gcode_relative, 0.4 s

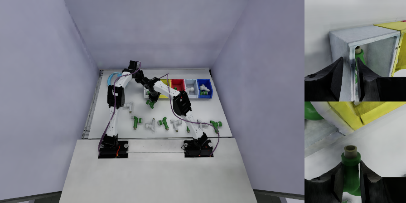R 361 5 52, 23 -18 -95, -47 -88 6, 24. L 550 93 79, 45 -49 -75, -2 -84 54, 22. Camera -197 32 965, 52 -1 -86, -1 -100 0

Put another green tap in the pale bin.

T1 G91 G1 X19.6 Y-51.3 Z18.5 A-0.9 B-0.7 C3.8 S10.3
T2 G91 G1 X0.0 Y0.0 Z0.0 A0.0 B0.0 C0.0 S2.4
